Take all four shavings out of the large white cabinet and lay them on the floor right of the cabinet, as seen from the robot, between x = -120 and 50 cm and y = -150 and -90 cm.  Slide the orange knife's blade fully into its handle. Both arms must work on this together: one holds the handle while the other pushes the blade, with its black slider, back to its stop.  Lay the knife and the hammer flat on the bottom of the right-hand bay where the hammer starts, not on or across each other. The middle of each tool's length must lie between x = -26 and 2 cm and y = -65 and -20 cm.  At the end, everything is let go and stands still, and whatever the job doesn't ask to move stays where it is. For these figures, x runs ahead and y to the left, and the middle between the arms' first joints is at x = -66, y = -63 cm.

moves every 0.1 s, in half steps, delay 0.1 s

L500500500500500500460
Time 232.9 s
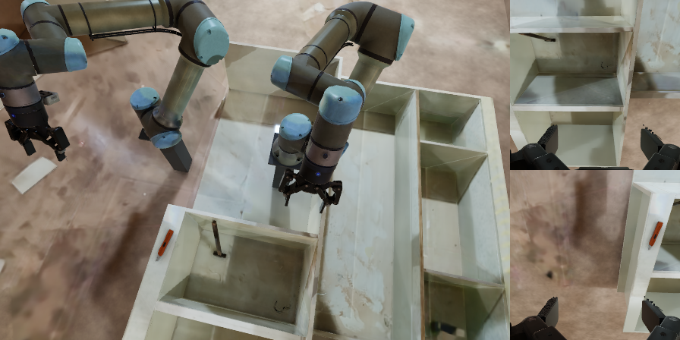C568 R352679329489587452598501480088 L531681293488588454597501477087

L500500500500500500460
L500500500500500500460
L500500500500500500460
L500500500500500500460
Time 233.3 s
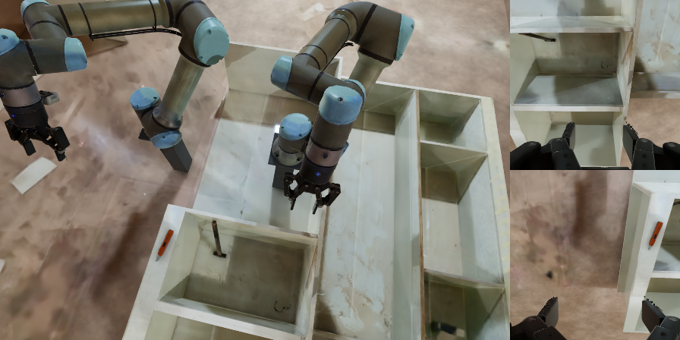C568 R352679329489587452598501480088 L531681293488588454597501477049

L500500500500500500463
L500500500500500500479
L500500500500500500494
hold
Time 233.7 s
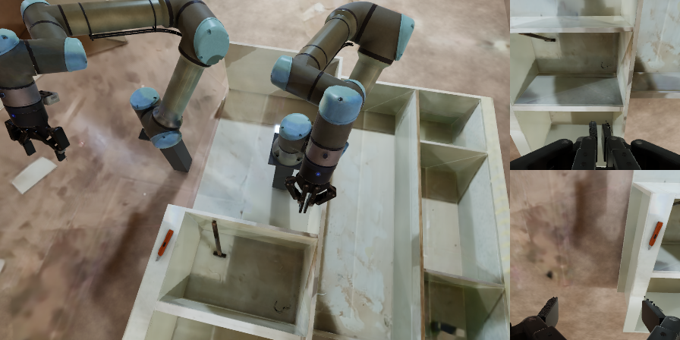C568 R352679329489587452598501480088 L531681293488588454597501477007

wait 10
L498504494
L490516479503500500500
L477536457506498498500
L466560432510496497500
L456582414513494497500
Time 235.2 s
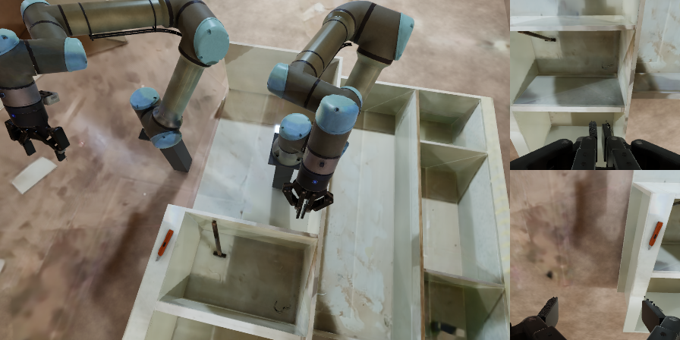C568 R352679329489587452598501480088 L528685288489589456597501478008

L455608400516494497500
L453632394517494496500
L457660390520494496500
L463682393522492495500
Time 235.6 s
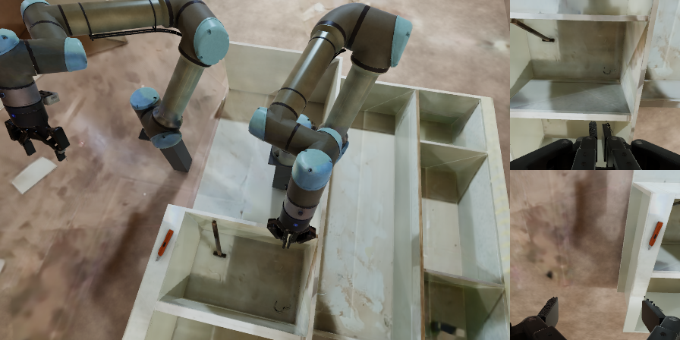C568 R352679329489587452598501480088 L520705271492593464598501481008

L472704401523492496500
L479722416525490495500
L490734432523490496500
L501740452523490496500
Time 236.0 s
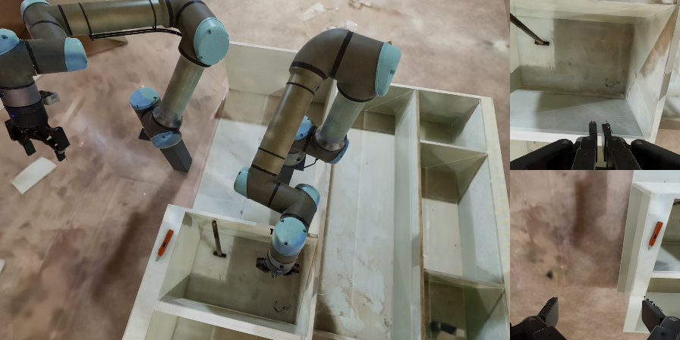C568 R352679329489587452598501480088 L515741253496597478599501486008

L512738471523492496500
L519732492523492496500
L524716506520492496500
L527696519517492496500
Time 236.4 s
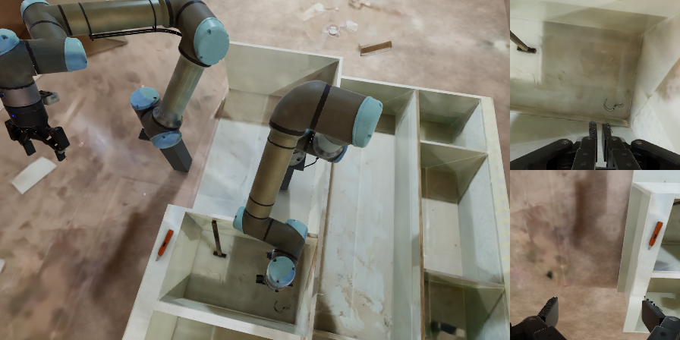C568 R352679329489587452598501480088 L517784248499600491600500492008

L527668527516492497500
L526636531513494500500
L520602527510494499500
L514562520506498500500
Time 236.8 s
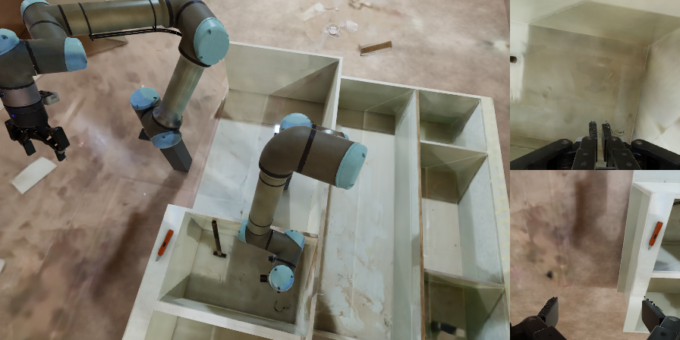C568 R352679329489587452598501480088 L521812252501600500600499496008

L506528510
L503508503
hold
hold
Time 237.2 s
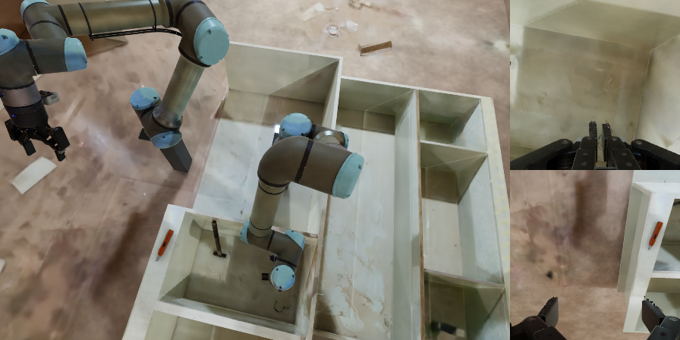C568 R352679329489587452598501480088 L522818254501600502600499497008

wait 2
L501510489497498497500
L502532459491492495500
L506568420479484491500
L510602387470476489500
L517628374462470485500
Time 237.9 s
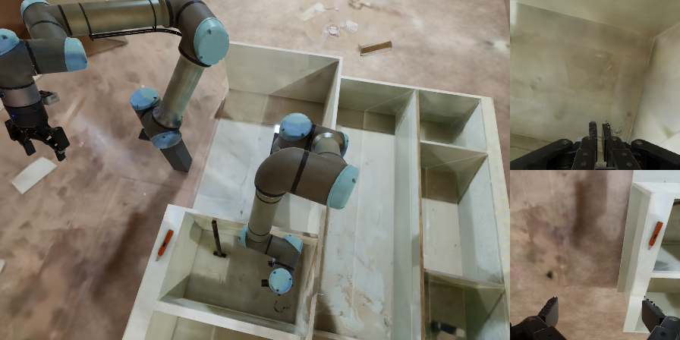C568 R352679329489587452598501480088 L523826245504600494600496503008

L523644371456466485500
L530650383453464487500
L537650407453462490500
L541638434455464493500
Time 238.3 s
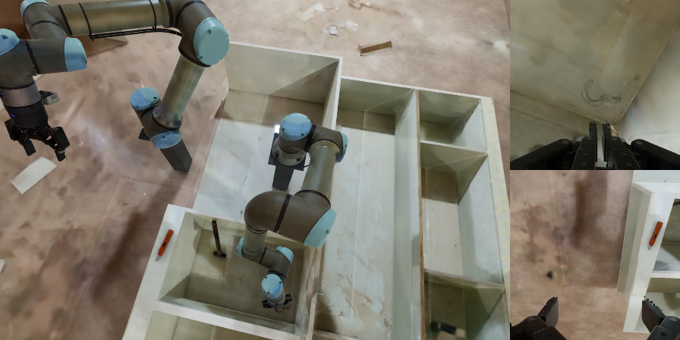C568 R352679329489587452598501480088 L527851223517594469596492526008

L541618458459468495500
L536590478469476497500
L524556491479484500500
L512524498490492501500
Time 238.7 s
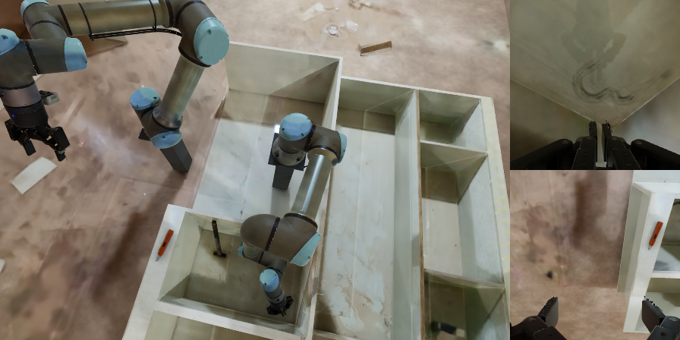C568 R352679329489587452598501480088 L534871215526584452589498545008

L503506500
hold
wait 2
L503516495
L513544487495498497500
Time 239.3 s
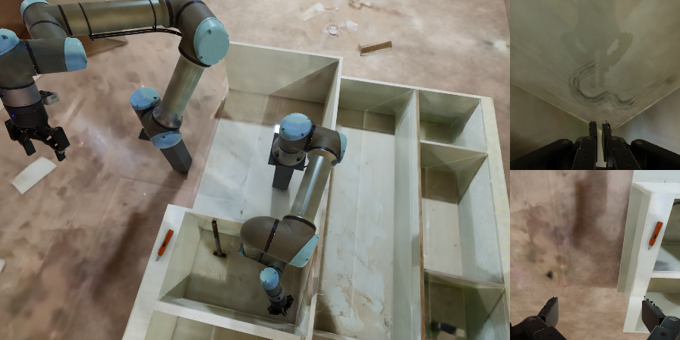C568 R352679329489587452598501480088 L535873215527582450588499547008

L517556483493496495500
L515538490495496497500
L506510498
hold
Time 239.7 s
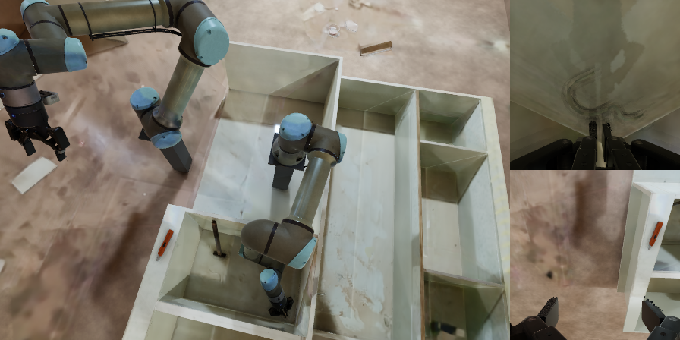C568 R352679329489587452598501480088 L537880213530580448587499549008

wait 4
L500498497
L499500498
L499502498
hold
L500504500
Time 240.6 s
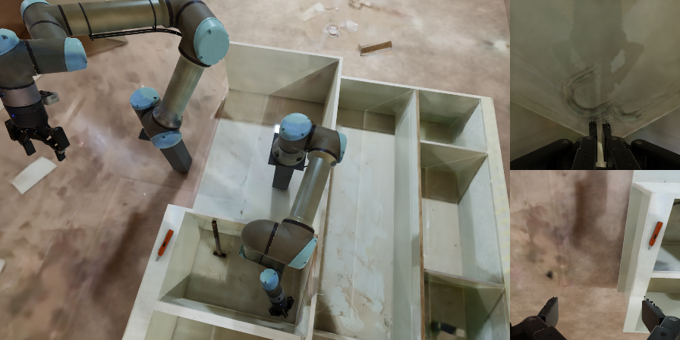C568 R352679329489587452598501480088 L537880213530580448587499549008

L501506502
L501506502
L503506503
L501504502
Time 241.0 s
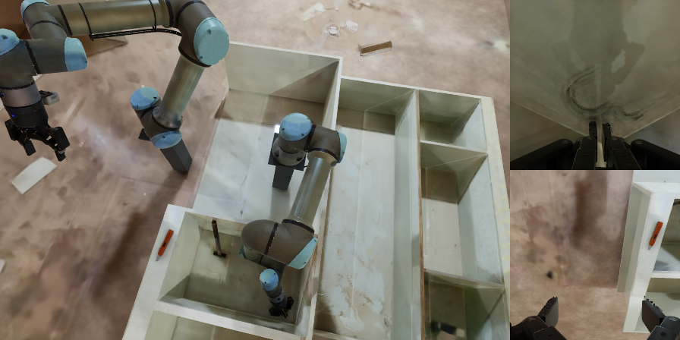C568 R352679329489587452598501480088 L537880212530580448587499549008

L501504502
L500504500
hold
hold
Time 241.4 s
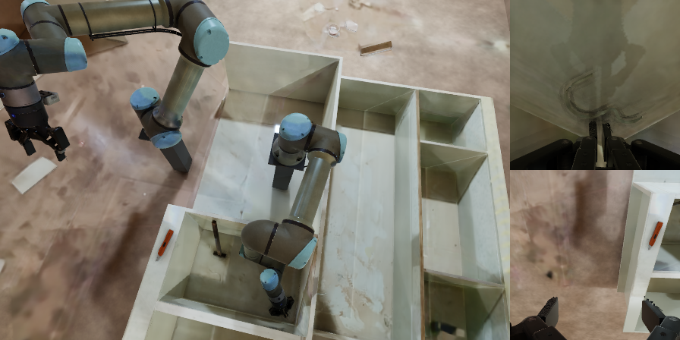C568 R352679329489587452598501480088 L538881213530580449587499549008

L500502500
hold
L500504500
hold
hold
L500502500
hold
L500504500
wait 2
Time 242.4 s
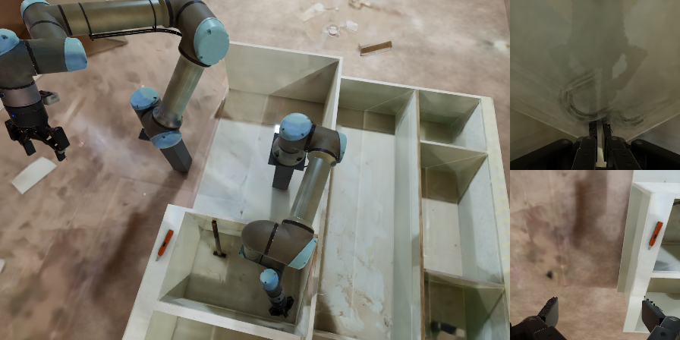C568 R352679329489587452598501480088 L538882213530580449587499549008

L500502500
hold
L500502500
L500502500
L500504500
hold
L500500500
hold
L500498500
L500496500
L500494500
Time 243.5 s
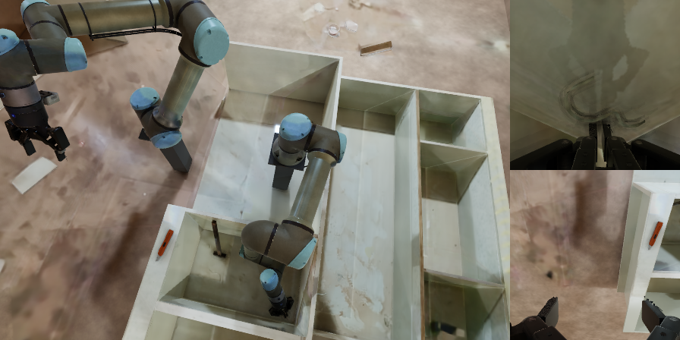C568 R352679329489587452598501480088 L538882212530580448587499549008

L499494498
L499496496
L500496497
L500496497
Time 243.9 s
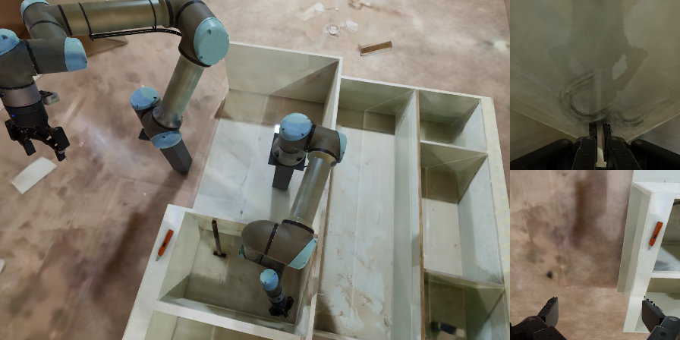C568 R352679329489587452598501480088 L538882212530581449587499549008

L500498500
L497498497
hold
hold
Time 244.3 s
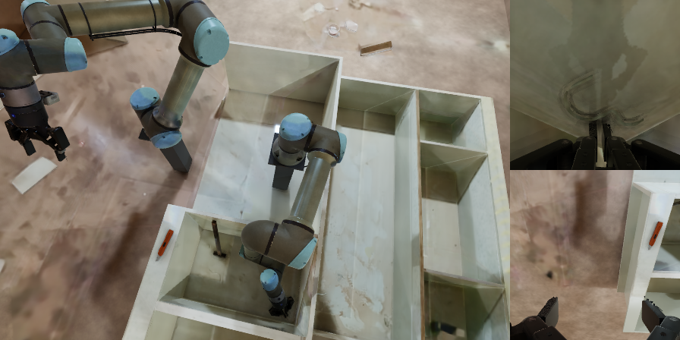C568 R352679329489587452598501480088 L538882212530581449587499549008

hold
hold
hold
L500500503
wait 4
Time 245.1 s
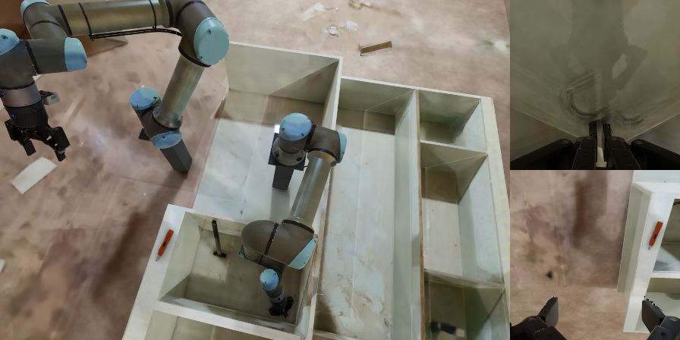C568 R352679329489587452598501480088 L537882213530581449587499549008

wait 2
L500502503
L498502504503500500500
L498502507
L498502507504500502500
L498500507504500502500
L497500505
L500502506504500502500
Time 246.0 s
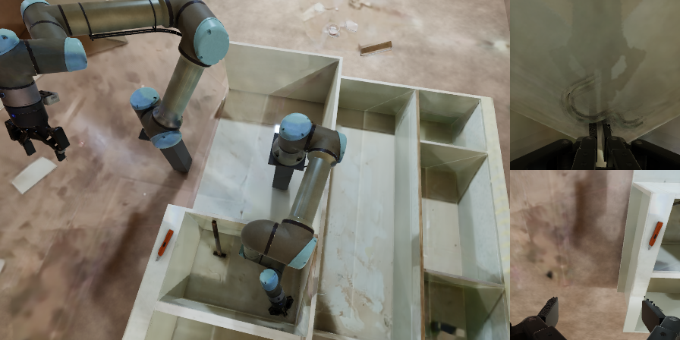C568 R352679329489587452598501480088 L537882214529582450587499549008

L500502506
L498502507505500503500
L501500507
L500500506
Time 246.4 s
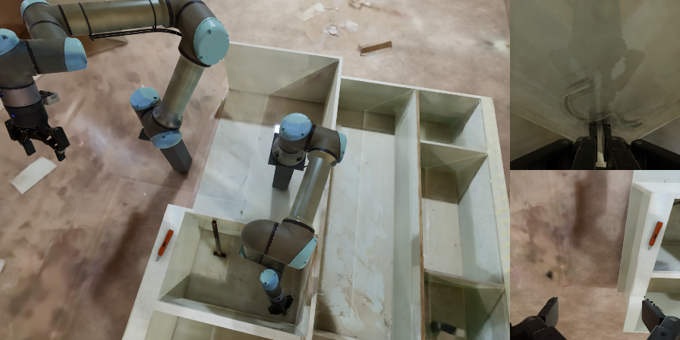C568 R352679329489587452598501480088 L536882215528583452587499549008

L501502504501500502500
L498500504503500503500
L498500504
L500500506504500502500
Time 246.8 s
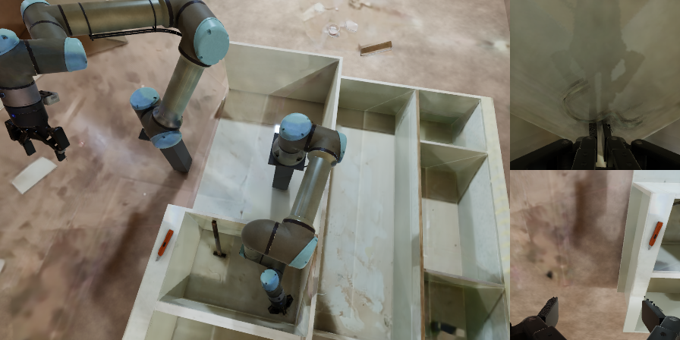C568 R352679329489587452598501480088 L536882215527584453587499548008

L500502506
L500502506504500502500
L500502506504500502500
L498502507
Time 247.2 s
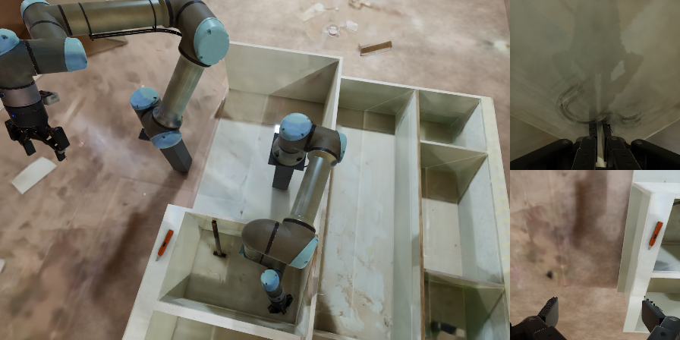C568 R352679329489587452598501480088 L535882216526585455588499548008

L501502507504500502500
L500500506
L500502506504500502500
L500502506504500502500
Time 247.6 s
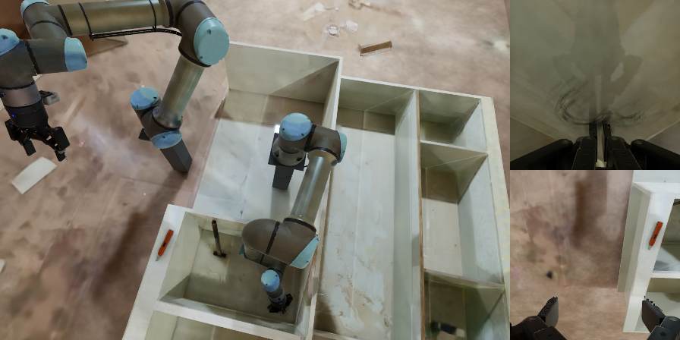C568 R352679329489587452598501480088 L535882217525586456588499548008

L498502507
L499502508504500502500
L499502508504498502500
L498502507
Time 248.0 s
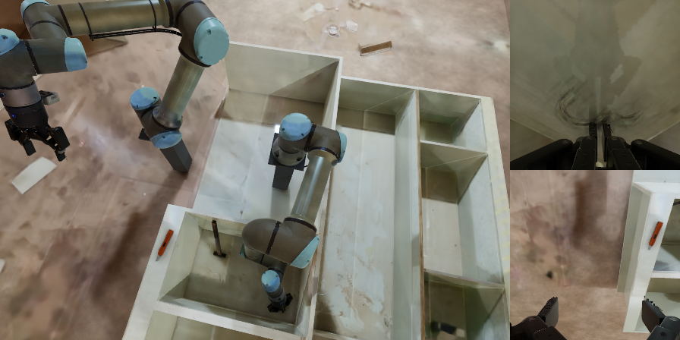C568 R352679329489587452598501480088 L535882218524587458588499548008

L498502507504500502500
L498502507504500502500
L498502507505500503500
L501502507
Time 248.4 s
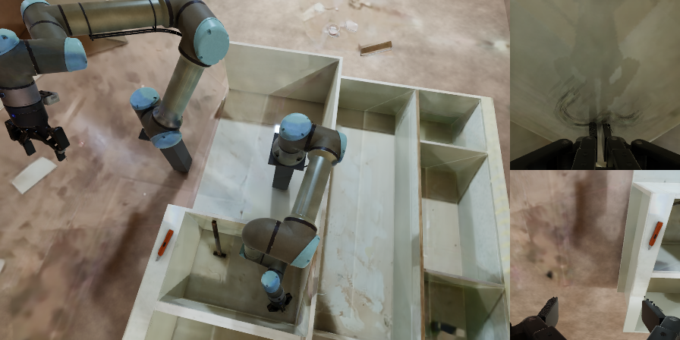C568 R352679329489587452598501480088 L534882219524589460587499549008

L501502507504500502500
L501502507
L499502508504500502500
L499502508
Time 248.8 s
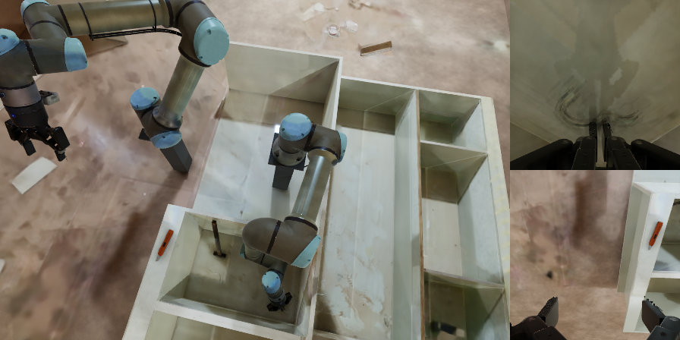C568 R352679329489587452598501480088 L534882220523589461587499549008

L499504508505500503500
L501504507
L499504508
L499502508504500502500
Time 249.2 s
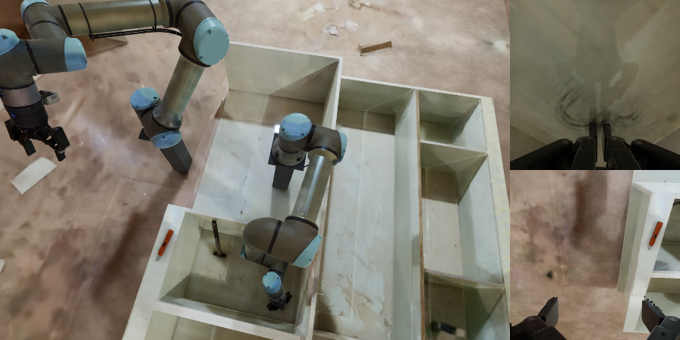C568 R352679329489587452598501480087 L533882221521590463587499549008

L498502510
L496504508507500502500
L499504508
L498504507
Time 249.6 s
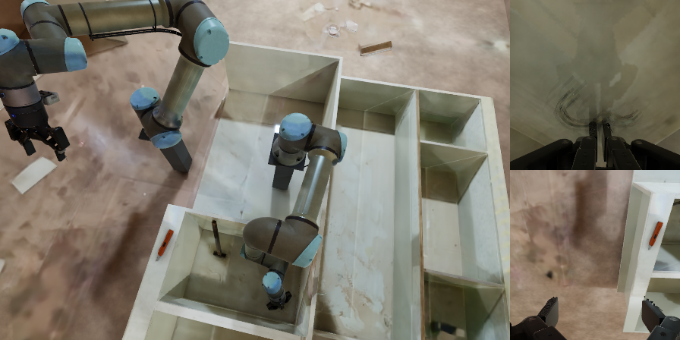C568 R352679329489587452598501480087 L533882222521591465587499549008

L499504508504500502500
L499504508
L498504510505500503500
L498504510
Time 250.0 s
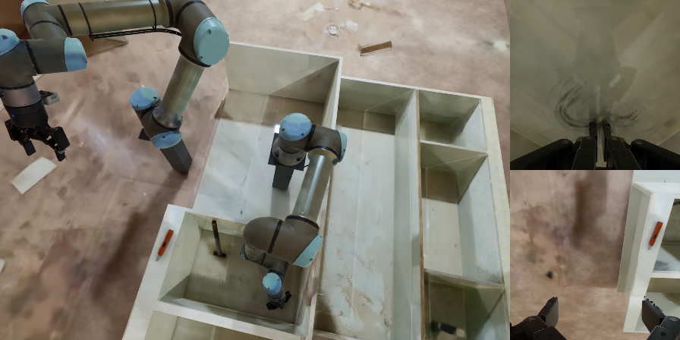C568 R352679329489587452598501480087 L532882222520592467587499549008

L498504510505500503500
L501504510
L499504511505500503500
L501504510
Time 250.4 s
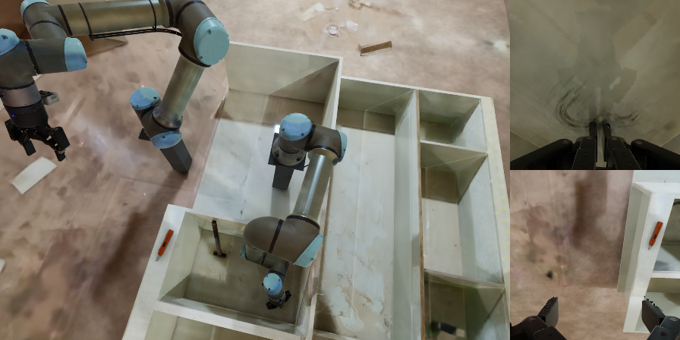C568 R352679329489587452598501480087 L532882223518593468587499549008

L501504510504500502500
L499504508506500500500
L501504510
L501504510505500503500
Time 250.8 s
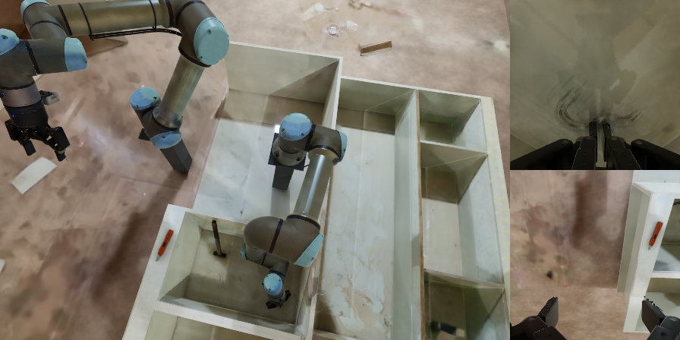C568 R352679329489587452598501480087 L532882224518594470587499549008

L501504510
L499504511505500503500
L498504510
L498504510
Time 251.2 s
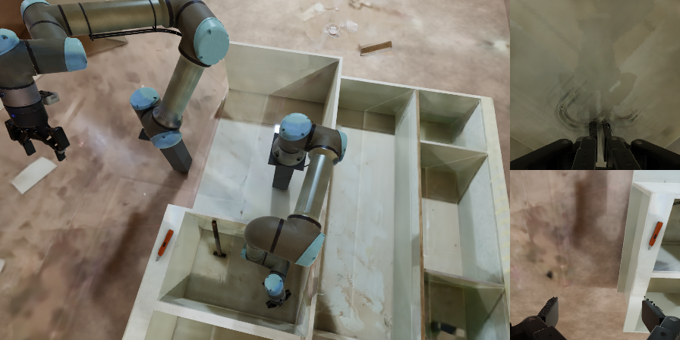C568 R352679329489587452598501480087 L531882225516595472587499548008

L499504508504500502500
L499504511
L499504511507500502500
L499504511
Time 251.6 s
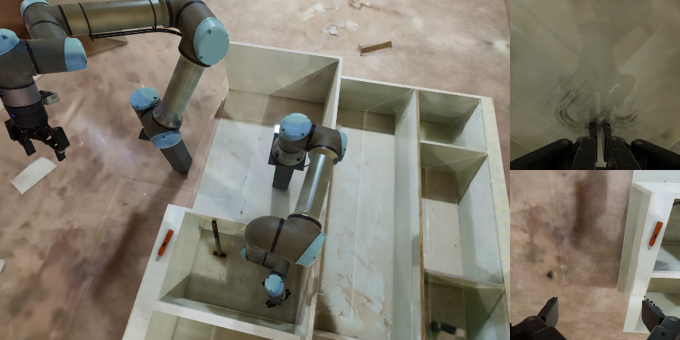C568 R352679329489587452598501480087 L531882226515595474587499548008

L498506510
L499506508504500502500
L498506510
L497506513505500503500
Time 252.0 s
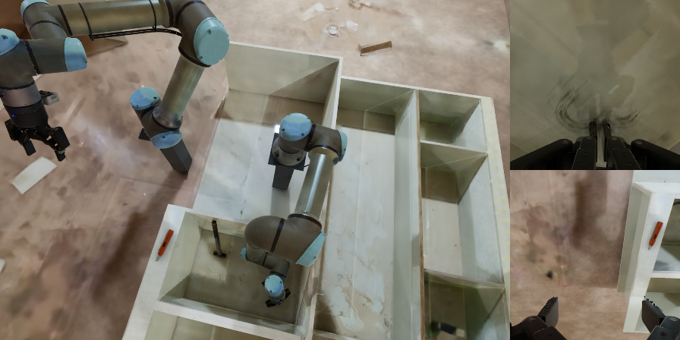C568 R352679329489587452598501480087 L530882227515596475587499549008

L500500500500500500500
L500500500
hold
hold
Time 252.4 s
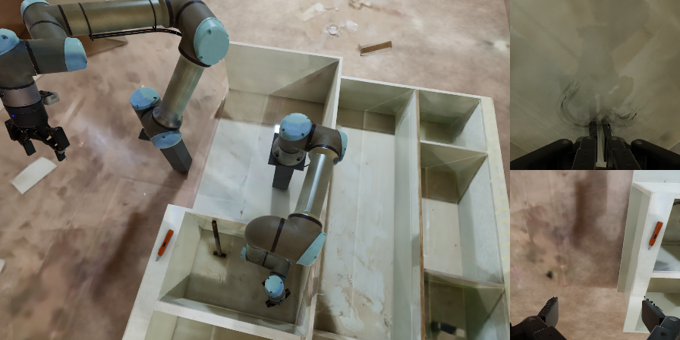C568 R352679329489587452598501480087 L530882227515596476587499549008

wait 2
L501496502
L501490502
L501482502500500500517
L499476498500500500517
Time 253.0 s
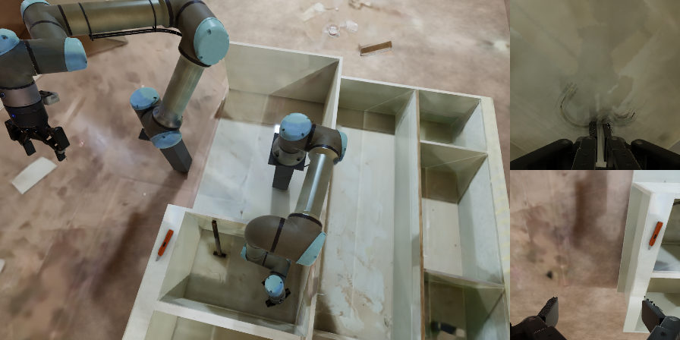C568 R352679329489587452598501480087 L530881227515596476587499549008

L499474498500500500536
L499474498500500500523
L499482498500500500519
L500492497500500500506
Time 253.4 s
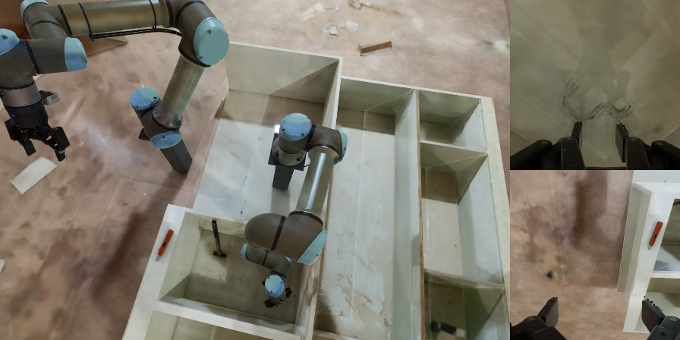C568 R352679329489587452598501480087 L530877227515596476587499549042

hold
hold
hold
hold
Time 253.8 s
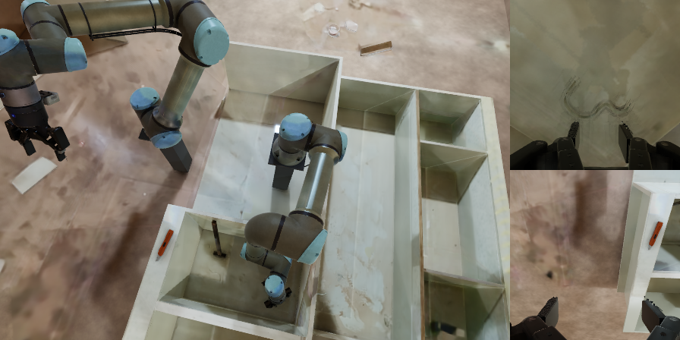C568 R352679329489587452598501480087 L530877227515596476587499549045

L501498502501496502500
L504498505504484505500
L505494509506470508500
L507492512508456509500
L509490514509448511500
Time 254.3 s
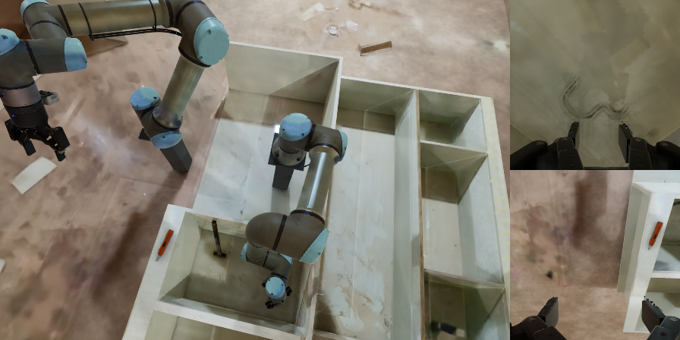C568 R352679329489587452598501480087 L531876229515597480581500559045

L510488515509446511500
L509488514509448508500
L506488513507458505500
L504492507505472503500
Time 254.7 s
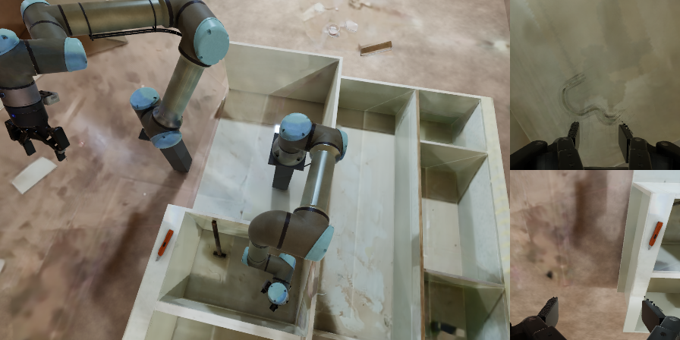C568 R352679329489587452598501480087 L533875231514599491558500581045

L501494504501488502500
hold
hold
hold
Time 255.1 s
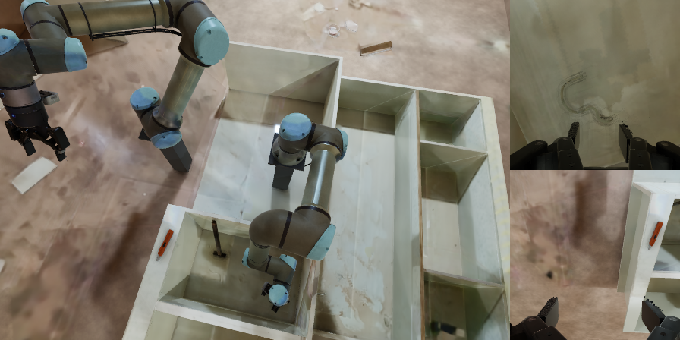C568 R352679329489587452598501480087 L533874232514599493551499586045

hold
L499500498500496500500
L501502502500490500500
L503504503500478500500
L505504506502468499500
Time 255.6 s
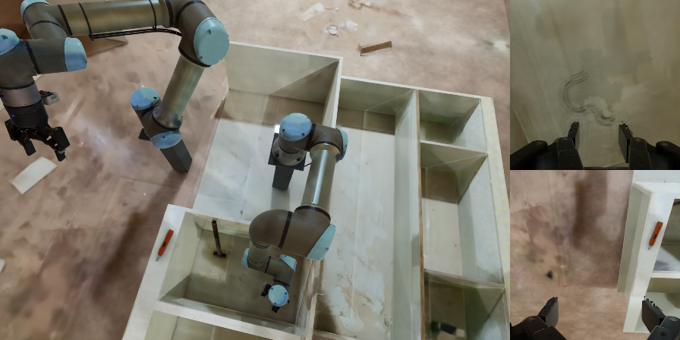C568 R352679329489587452598501480087 L533874232514599494547499588045

L508506506502458499500
L509508508500452497500
L509506508497446497500
L510508512499442496500
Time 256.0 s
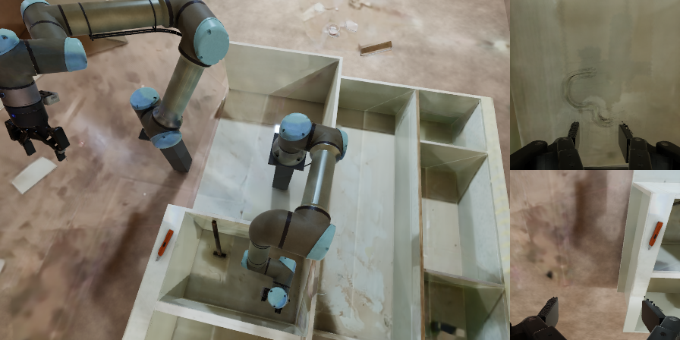C568 R352679329489587452598501480087 L534874233516599497523499597045

L510510515499442496500
L510508512498444494500
L510508512498448494500
L509508511499454493500
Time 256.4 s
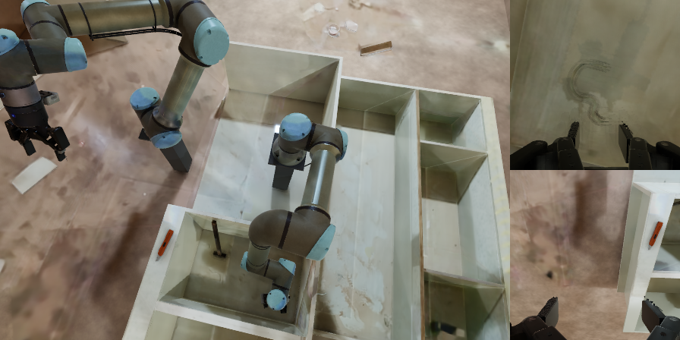C568 R352679329489587452598501480087 L536875235519598502487500599045

L508508509499462496500
L506506508499470496500
L504506507500480497500
L504504505500490497500
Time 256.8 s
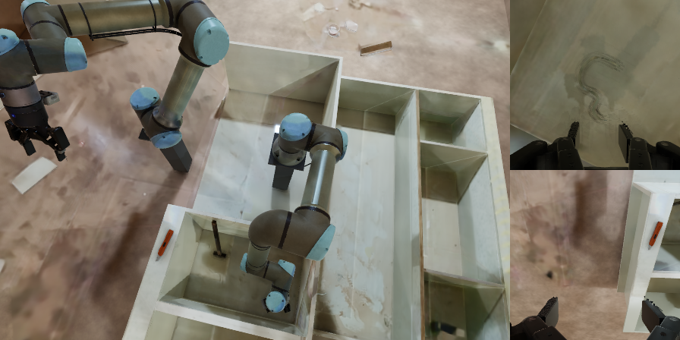C568 R352679329489587452598501480087 L536876236521598506465502594045

L503504503
L503504503
L501504504
L501504504
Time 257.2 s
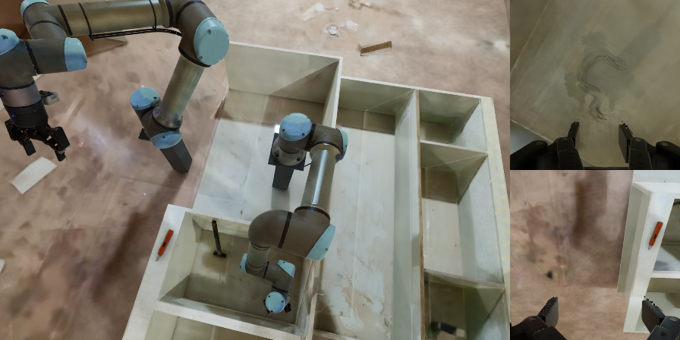C568 R352679329489587452598501480087 L537876236522597506462503593045

L500504503
L501502502
hold
hold
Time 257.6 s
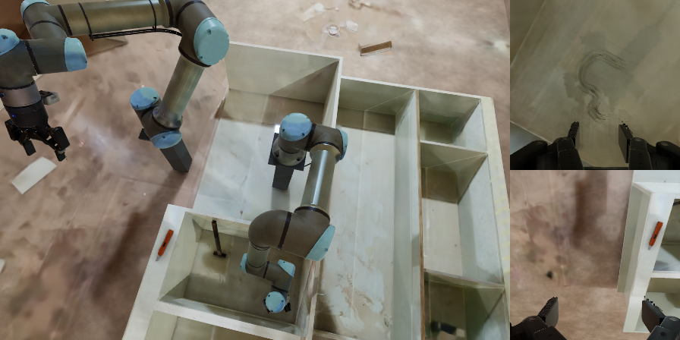C568 R352679329489587452598501480087 L537876236522597506462502593045

hold
L497512500
L489534499500494500500
L486546502500492500500
L488530502500494500500
L495510504
hold
